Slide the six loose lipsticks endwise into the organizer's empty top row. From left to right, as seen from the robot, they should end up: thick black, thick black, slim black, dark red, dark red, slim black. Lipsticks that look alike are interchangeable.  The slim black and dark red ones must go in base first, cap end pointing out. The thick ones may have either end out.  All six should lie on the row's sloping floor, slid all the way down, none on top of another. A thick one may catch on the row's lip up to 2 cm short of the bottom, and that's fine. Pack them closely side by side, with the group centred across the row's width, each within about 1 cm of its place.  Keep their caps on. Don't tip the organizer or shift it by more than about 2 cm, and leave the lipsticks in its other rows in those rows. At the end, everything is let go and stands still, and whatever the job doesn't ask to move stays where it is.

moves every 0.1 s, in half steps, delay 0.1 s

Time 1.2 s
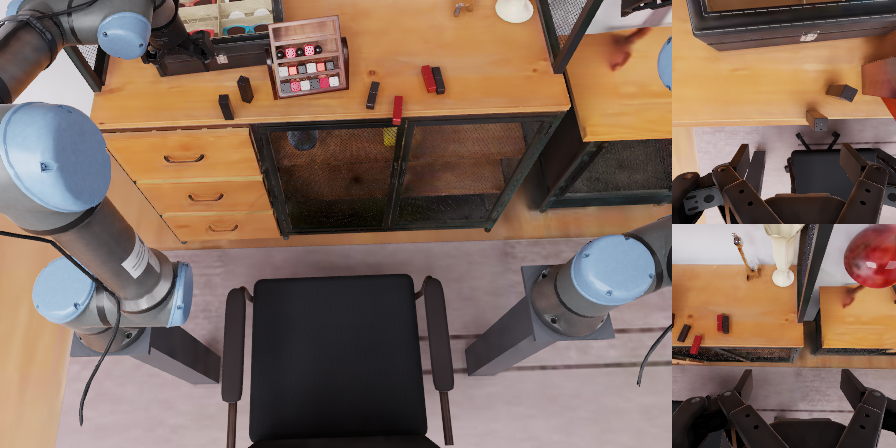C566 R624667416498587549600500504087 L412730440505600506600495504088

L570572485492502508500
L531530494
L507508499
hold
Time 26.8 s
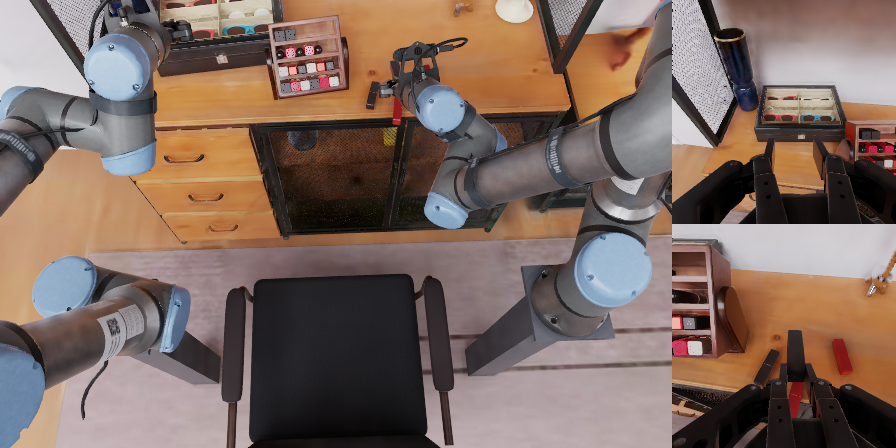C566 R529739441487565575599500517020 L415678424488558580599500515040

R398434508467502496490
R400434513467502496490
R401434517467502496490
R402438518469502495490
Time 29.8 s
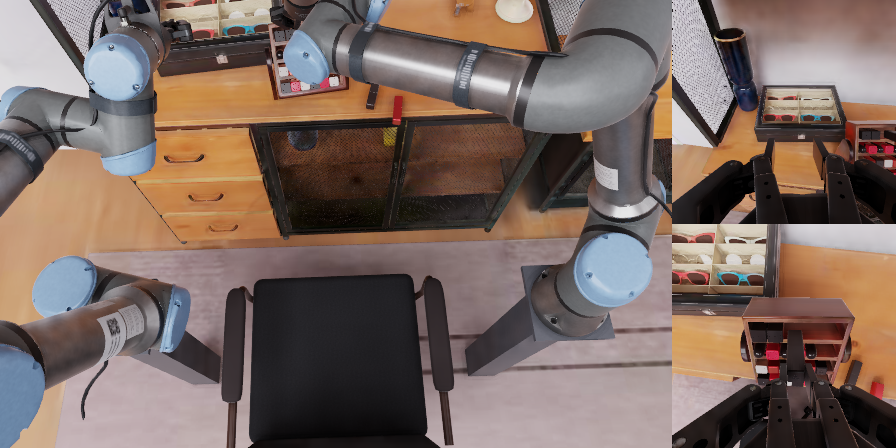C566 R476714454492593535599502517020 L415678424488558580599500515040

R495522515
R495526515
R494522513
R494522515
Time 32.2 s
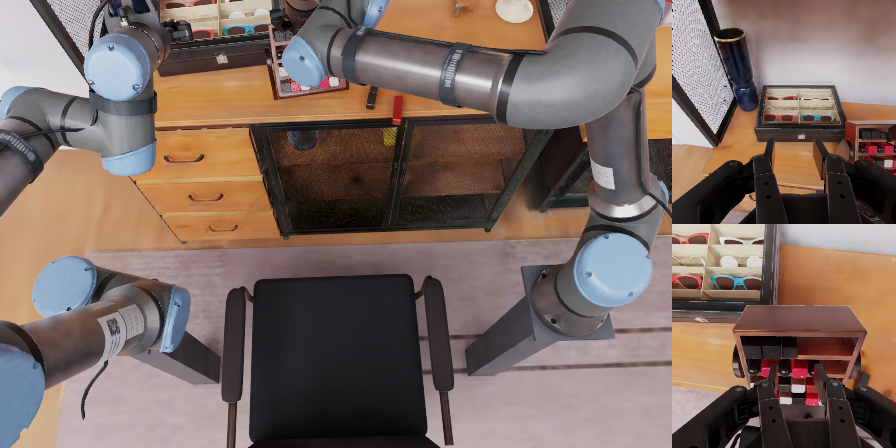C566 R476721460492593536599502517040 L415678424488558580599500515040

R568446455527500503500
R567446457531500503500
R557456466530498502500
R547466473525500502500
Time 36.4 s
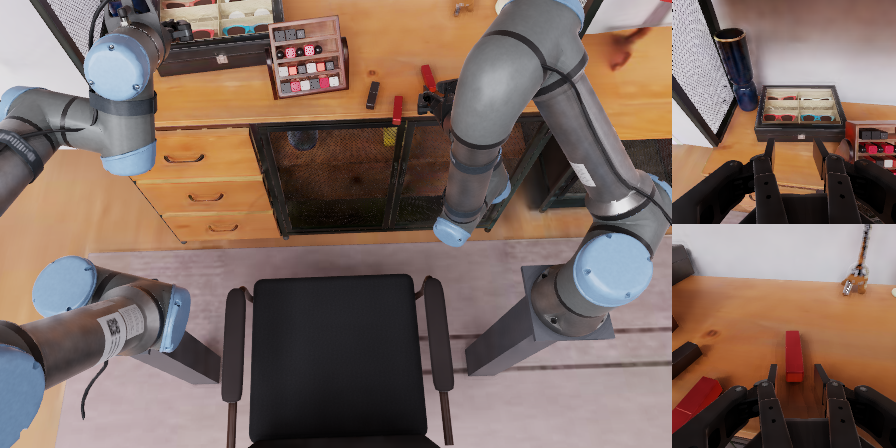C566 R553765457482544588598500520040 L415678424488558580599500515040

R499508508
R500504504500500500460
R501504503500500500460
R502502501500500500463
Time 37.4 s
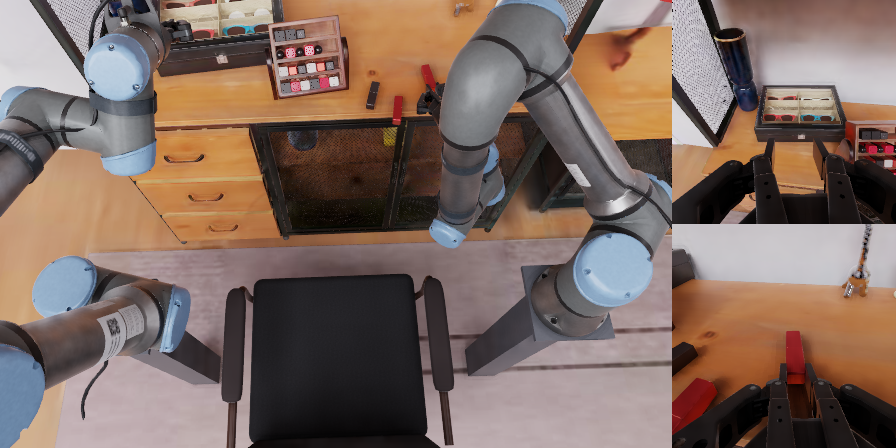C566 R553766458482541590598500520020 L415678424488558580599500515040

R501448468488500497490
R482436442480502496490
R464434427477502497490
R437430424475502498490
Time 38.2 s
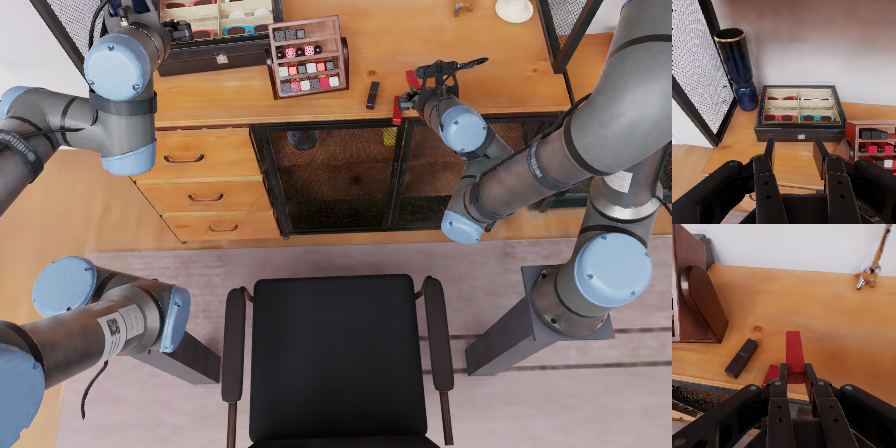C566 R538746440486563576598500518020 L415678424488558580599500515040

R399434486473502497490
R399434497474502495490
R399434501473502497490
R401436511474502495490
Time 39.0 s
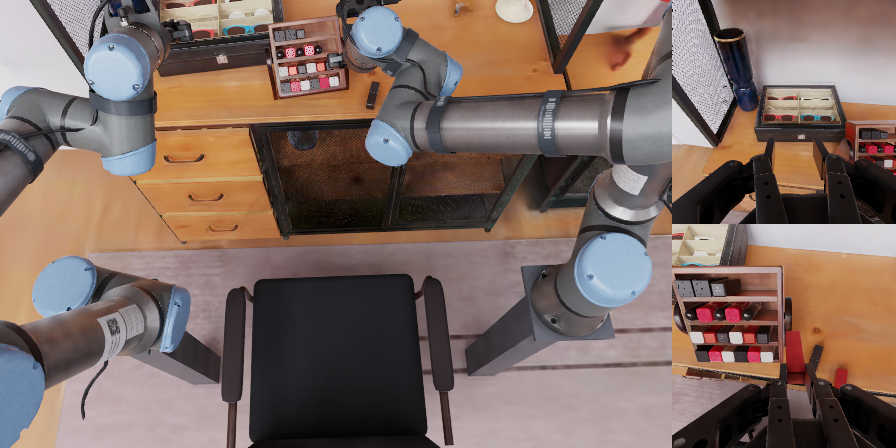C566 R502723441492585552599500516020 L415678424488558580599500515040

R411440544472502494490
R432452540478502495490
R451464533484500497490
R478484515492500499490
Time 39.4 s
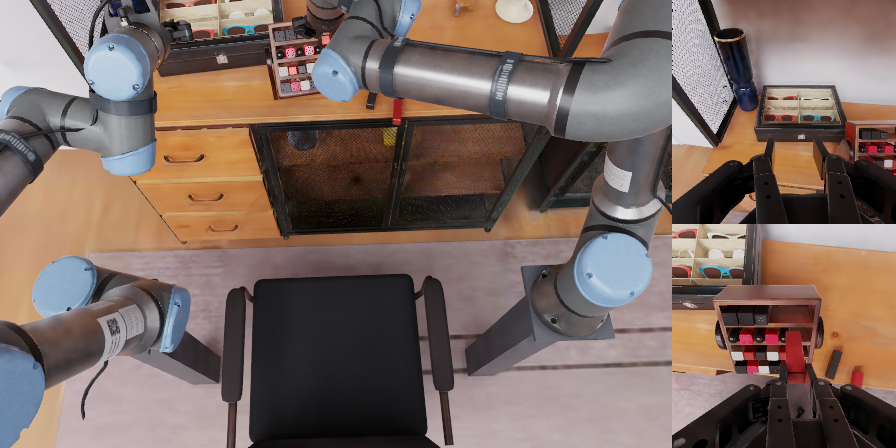C566 R487713449495592538599500515020 L415678424488558580599500515040

R490492507
R500502500
hold
hold
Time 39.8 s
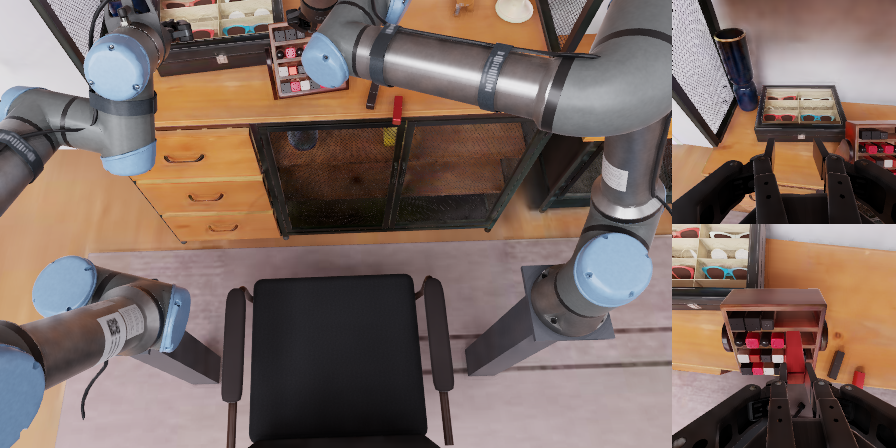C566 R485712450495593535599500515020 L415678424488558580599500515040

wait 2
R493502506
R486502511
R484506517
R486508518
R492512518
R492514518
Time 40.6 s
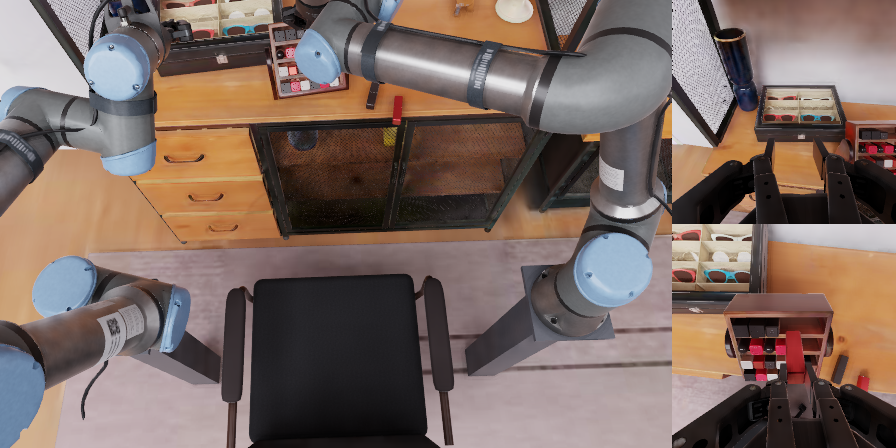C566 R483713453495593535599500515020 L415678424488558580599500515040

R496518520
R495522522
R497516516
R495518515
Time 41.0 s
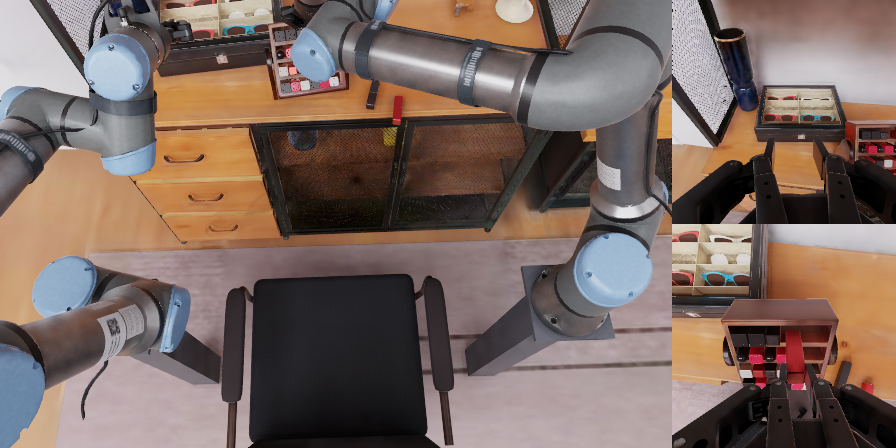C566 R482716456495593535599500515020 L415678424488558580599500515040

R495518517
R495516515
R494516513
R494518515
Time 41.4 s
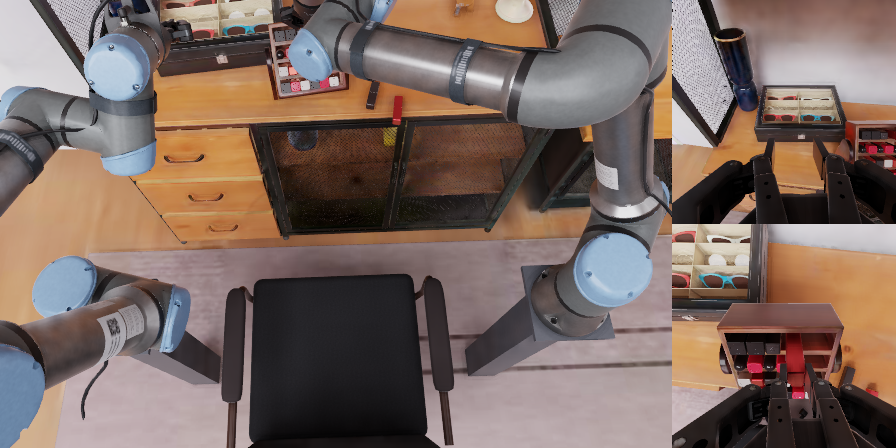C566 R481719459495593535599500515020 L415678424488558580599500515040

R494518513
R496516514
R494518513
R494524519
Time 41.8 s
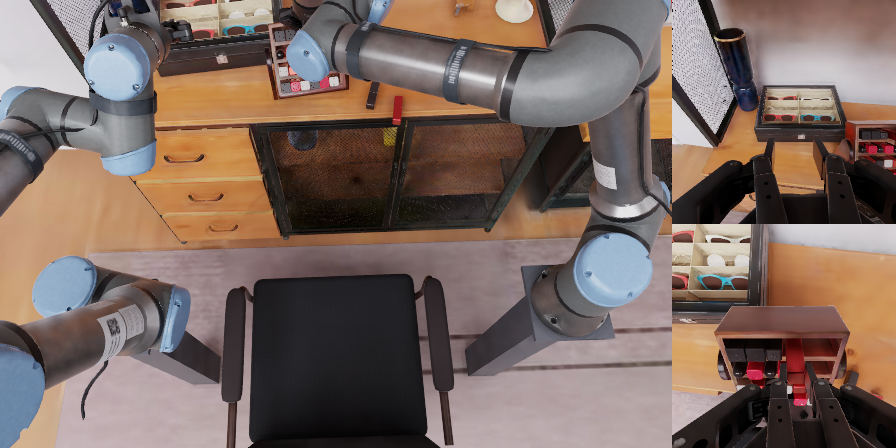C566 R480722461495593535599500515020 L415678424488558580599500515040

R495520517
R496514514
R498510510
R498506505500500500520
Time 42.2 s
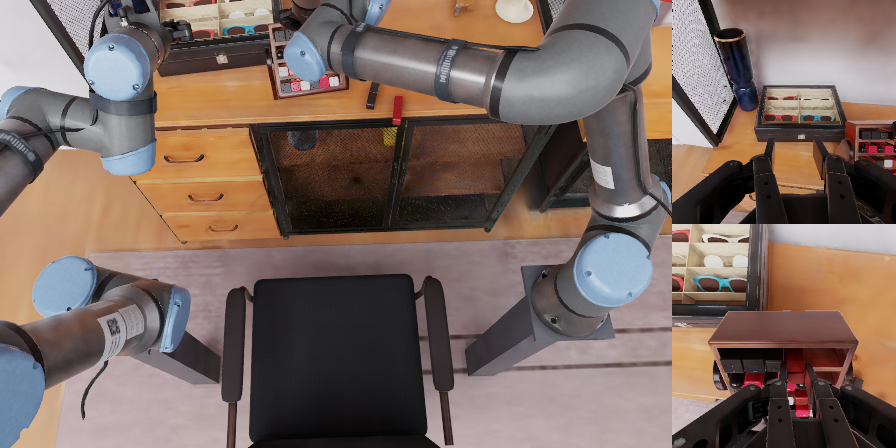C566 R479725464495593535599500515020 L415678424488558580599500515040

R499502502500500500520
R500500500500500500520
R501500498500500500511
hold
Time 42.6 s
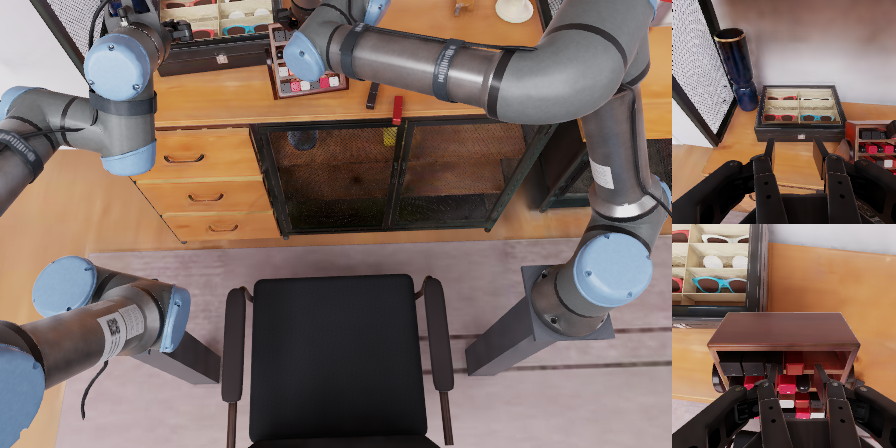C566 R479726465495593535599500515040 L415678424488558580599500515040

R501498498
R501490492
R503482484
R513468466504502502500
R523458458506504501500
R534452452513508501500
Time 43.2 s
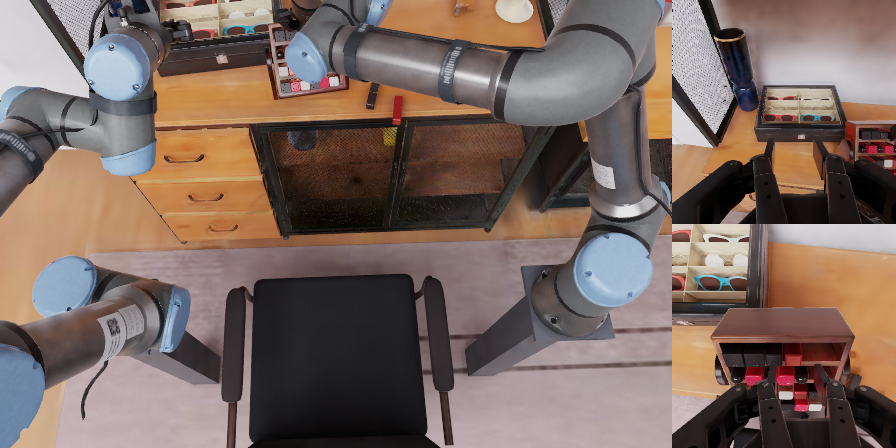C566 R480724462495593535599500514040 L415678424488558580599500515040

R537454455517510501500
R526472470513508501500
R510484487506504501500
hold
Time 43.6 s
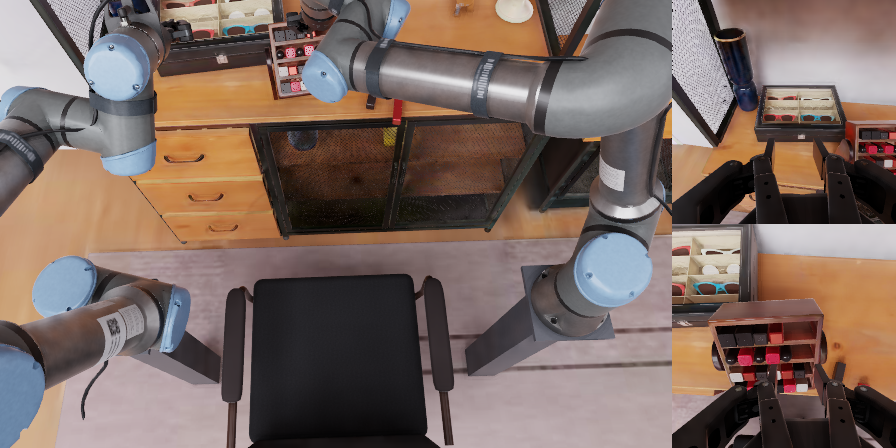C566 R486716455497590544600499509040 L415678424488558580599500515040

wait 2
R502508496
R511530485503502499500
R524564469507506499500
R541592450512510497500
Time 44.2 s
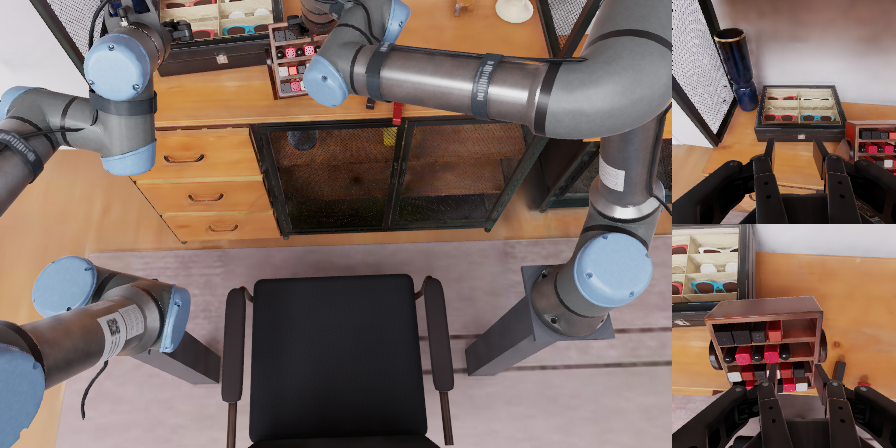C566 R487719453498590544600499508040 L415678424488558580599500515040

R560610437514514498500
R580618428518514499500
R599618423520514500500
R613608423522514501500
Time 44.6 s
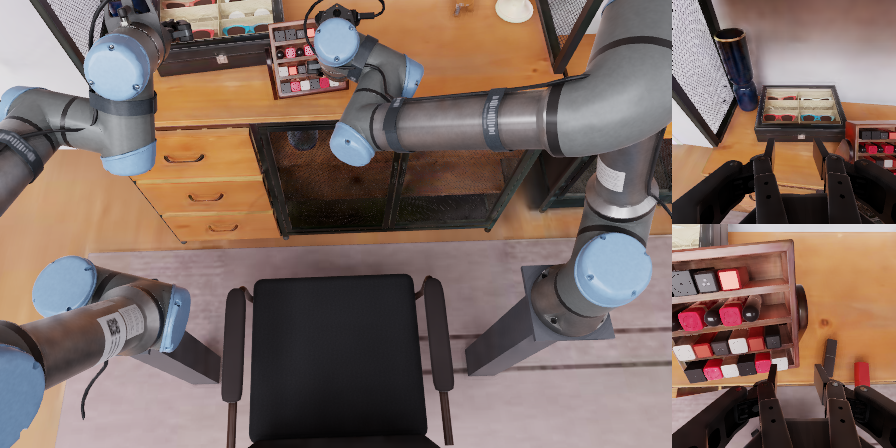C566 R496736444502586551600497501040 L415678424488558580599500515040

R622594427522514501500
R622576436521512503500
R613556447518508504500
R591538461514506504500
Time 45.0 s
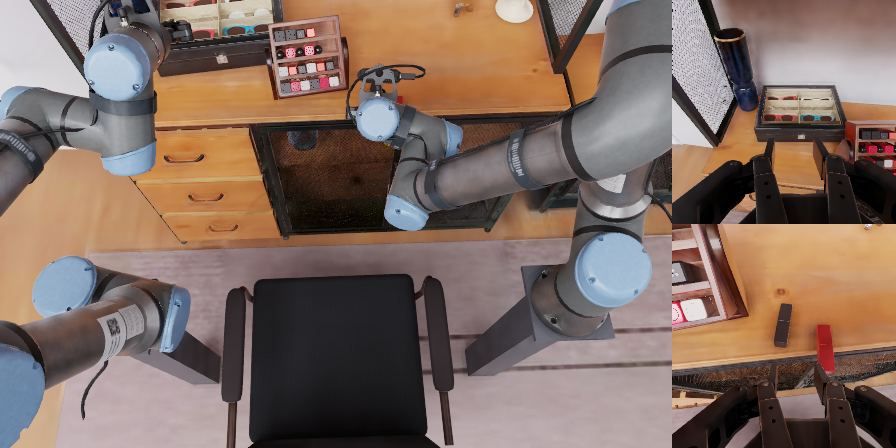C566 R520756430507577563600498491040 L415678424488558580599500515040

R559520476508504501500
R526508490
R506500496
hold
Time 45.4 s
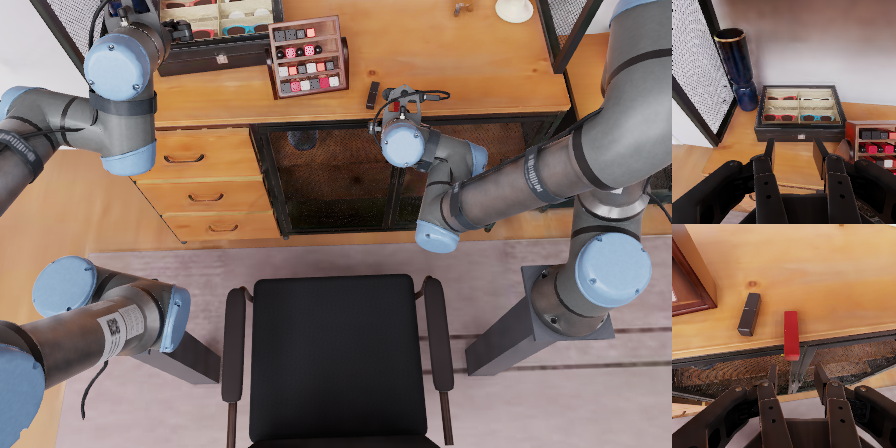C566 R529760425508574566599500489040 L415678424488558580599500515040

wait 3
R501506507512500499500
R502512516525500498500
R500520524537498496500
R499522526539498495500
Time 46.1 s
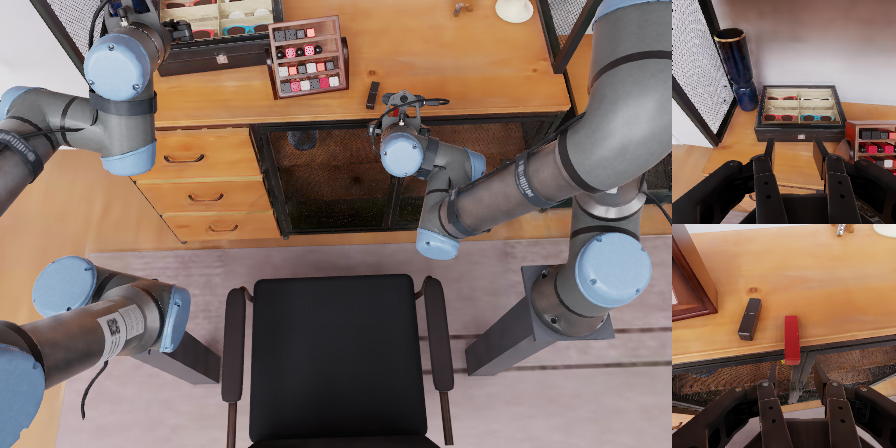C566 R529761427508568573599500489040 L415678424488558580599500515040

R502524525541500496500
R503522523541500496500
R504520521532500497500
R503518519521500496500
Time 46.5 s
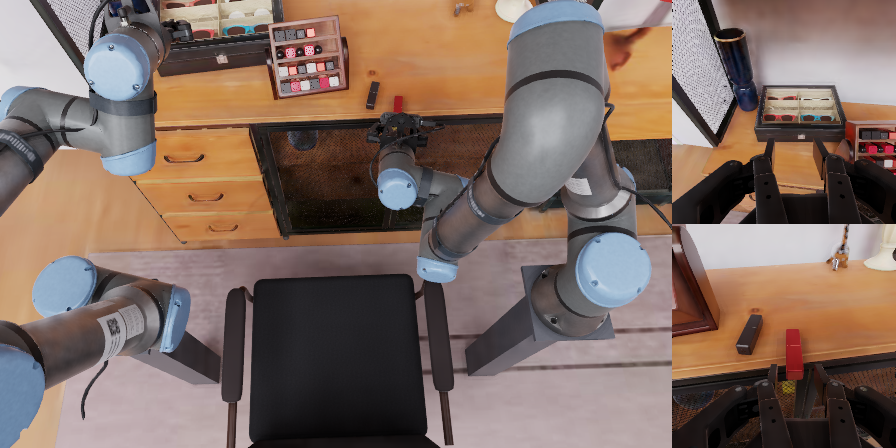C566 R529764432509547588599501489040 L415678424488558580599500515040

R501514513510500498500
R500510509
R500506504500500500460
R501504503500500500460
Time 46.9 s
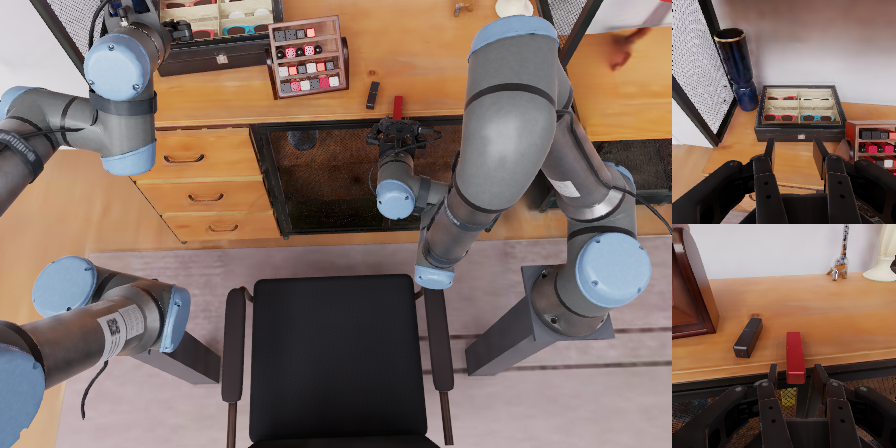C566 R530766434509541591599500490039 L415678424488558580599500515040

R502504501500500500463
R501502503500500500478
R502502501500500500480
R502502501500500500480
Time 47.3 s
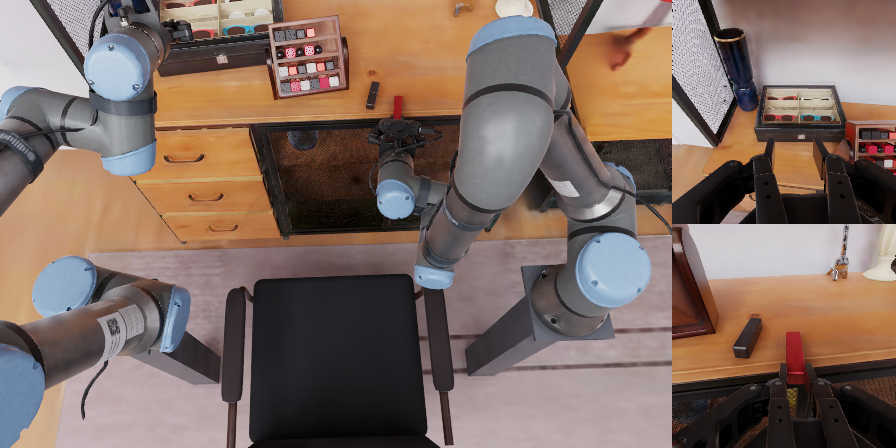C566 R530767434509541591599500490020 L415678424488558580599500515040

R498492499500500500480
R496482498
R489460495492498499490
R484444493485496500490
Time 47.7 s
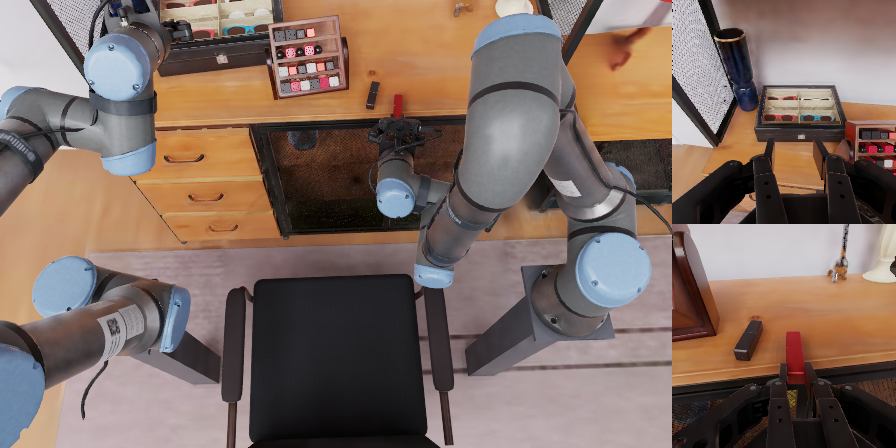C566 R530765434509541591599500490020 L415678424488558580599500515040

R473418492474492499490
R465404495470490500490
R452396499465490500490
R447398501465490500490
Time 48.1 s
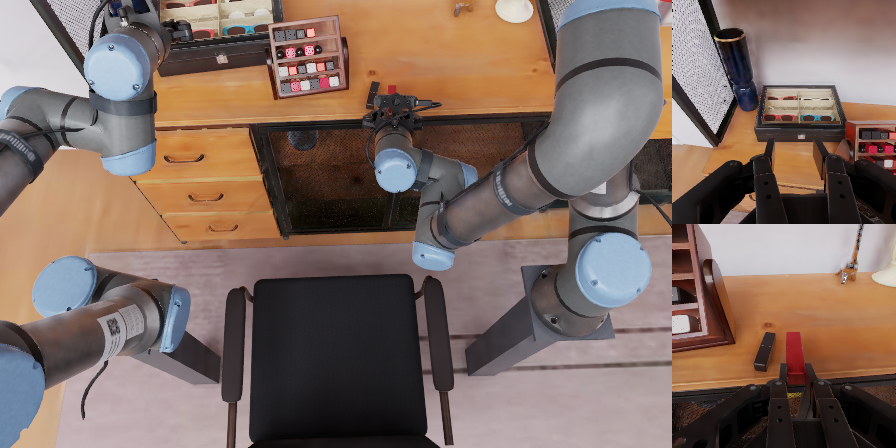C566 R524750433505555584600498495020 L415678424488558580599500515040

R438404506465490500490
R432408511465488500490
R425416522463490499490
R422420529463490499490
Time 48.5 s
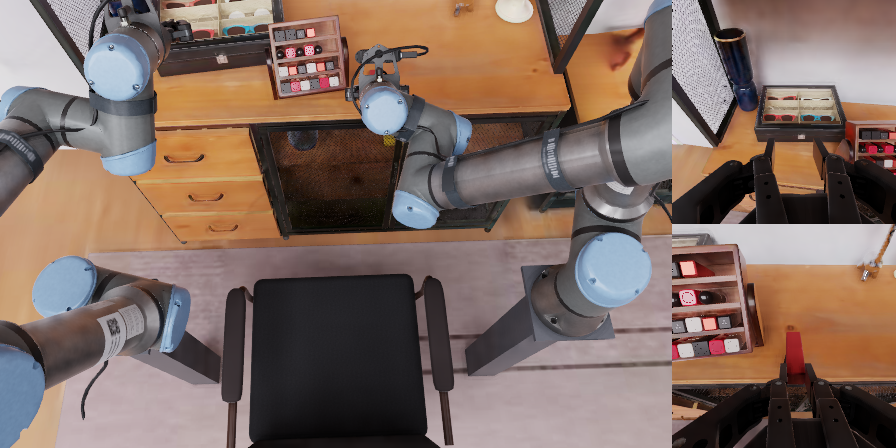C566 R513734434501572570600497502020 L415678424488558580599500515040

R423426541463490499490
R423432547465488500490
R427438557465490500490
R429440563465490500490
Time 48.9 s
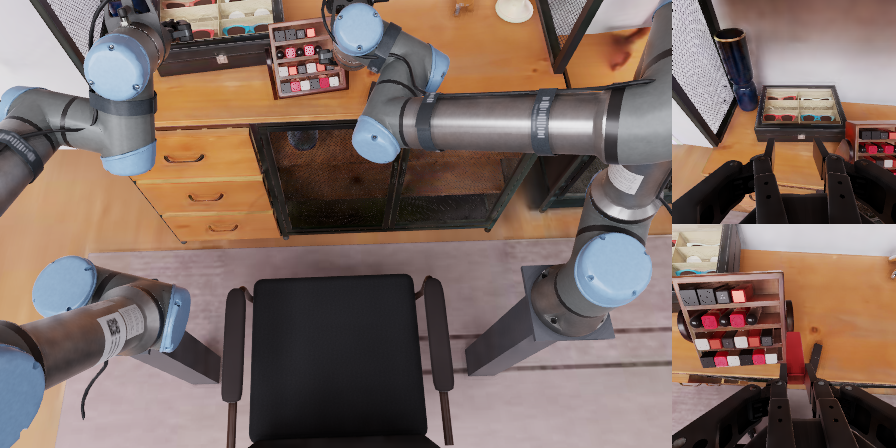C566 R499720441497586552600498509020 L415678424488558580599500515040

R447454555471492501490
R463464545478492499490
R484486521489496500490
R493494512
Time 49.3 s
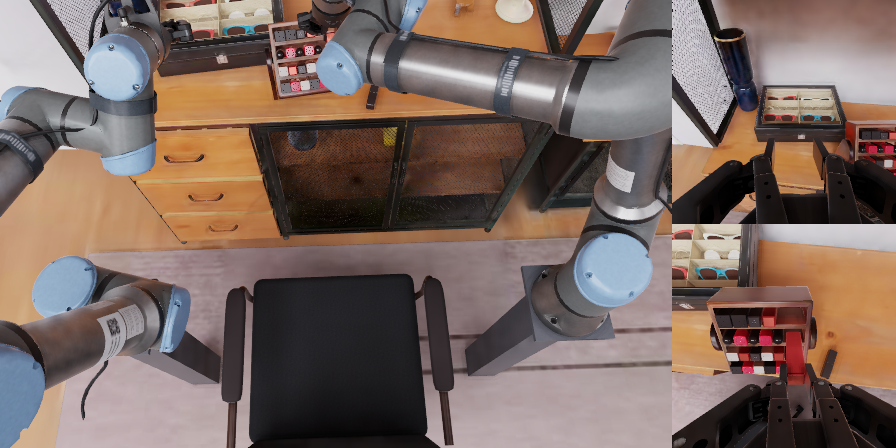C566 R490712450495593537599500514020 L415678424488558580599500515040

R500504500
hold
hold
R494504508
R489504515
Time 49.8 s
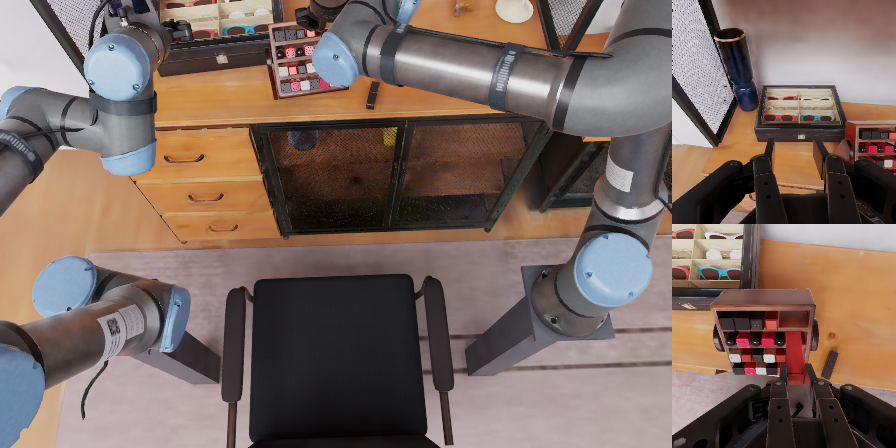C566 R490711450495593536599500515020 L415678424488558580599500515040

R486506522
R489506521
R493512521
R493512521
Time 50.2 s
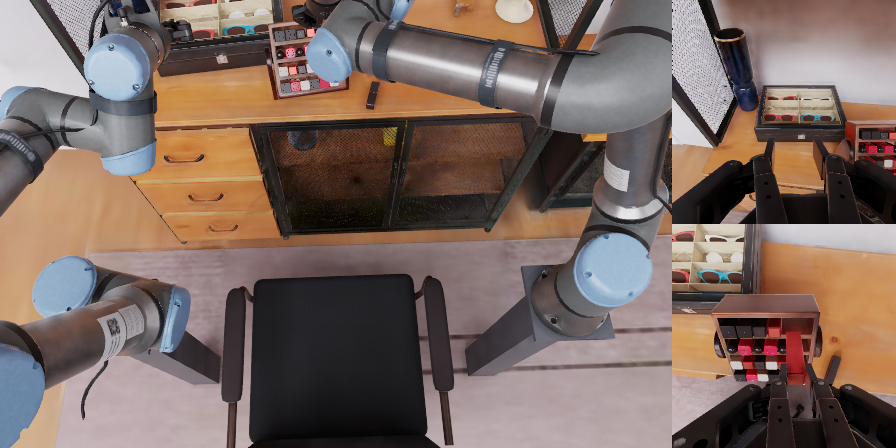C566 R488712453495593536599500515020 L415678424488558580599500515040

R495518522
R494520524
R497516516
R495516517
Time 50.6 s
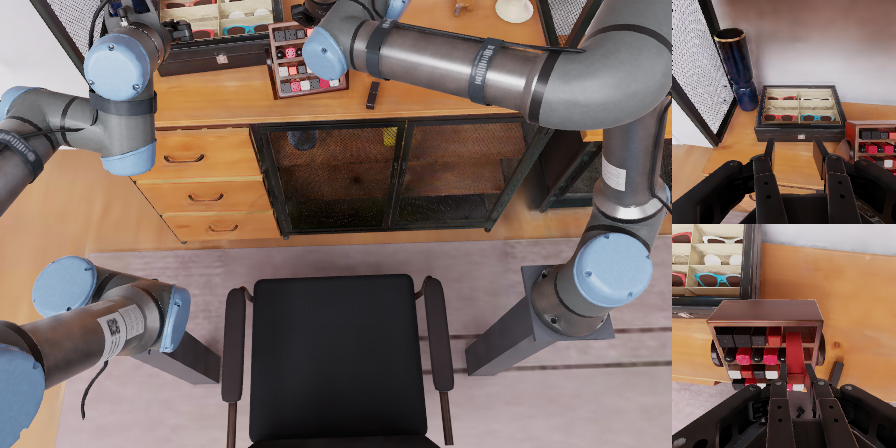C566 R487716457495593536599500515020 L415678424488558580599500515040

R495518517
R494518515
R494516513
R494518515
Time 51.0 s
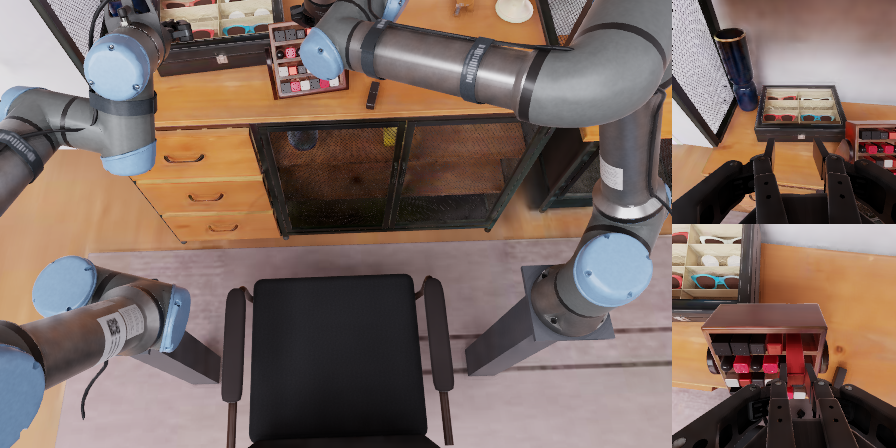C566 R486719460495593536599500515020 L415678424488558580599500515040

R494516515
R494516515
R493518516
R494522519
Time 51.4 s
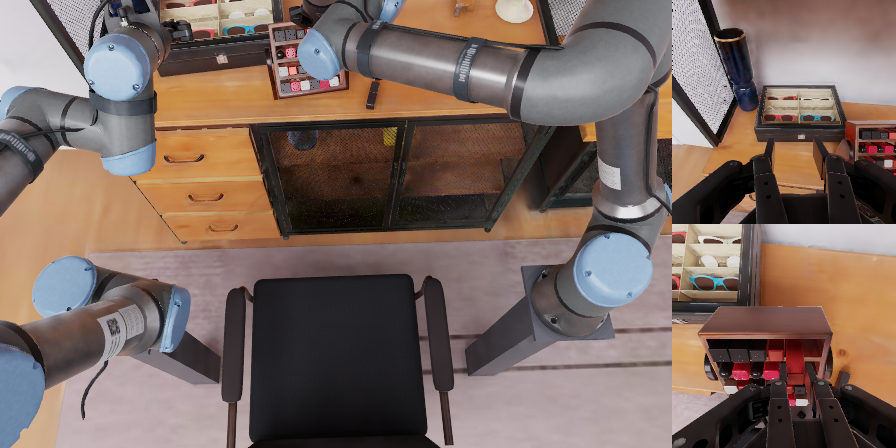C566 R485722462495593536599500515020 L415678424488558580599500515040

R495520517
R496514514
R498512510
R498506505500500500520
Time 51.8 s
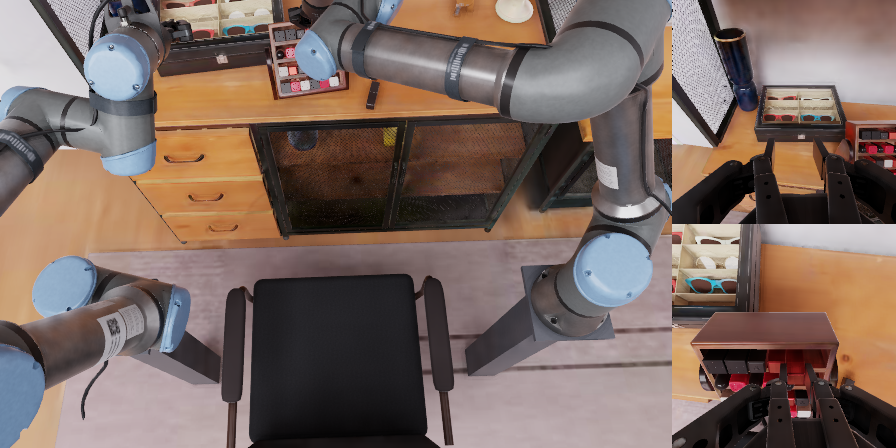C566 R484725465495593536599500515020 L415678424488558580599500515040

R499504502500500500520
R500502500500500500520
R500500500500500500511
hold
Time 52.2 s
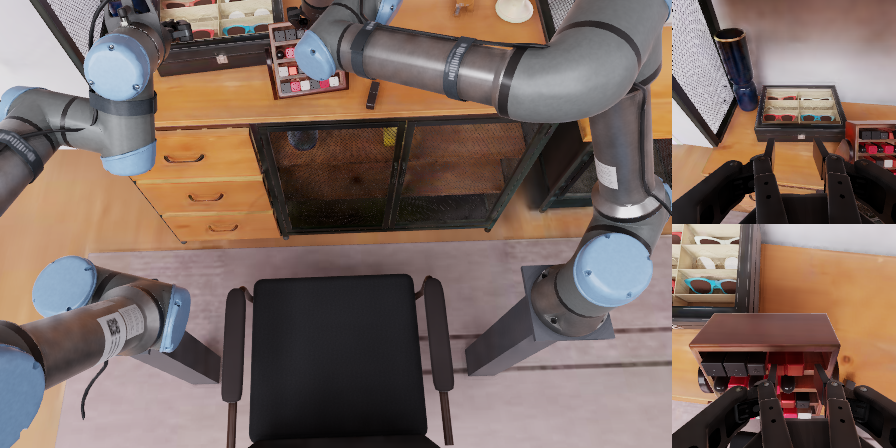C566 R484725466495593536599500515039 L415678424488558580599500515040

R500498500
R501490492
R503482484
R514470473503502499500
R524464469504504500500
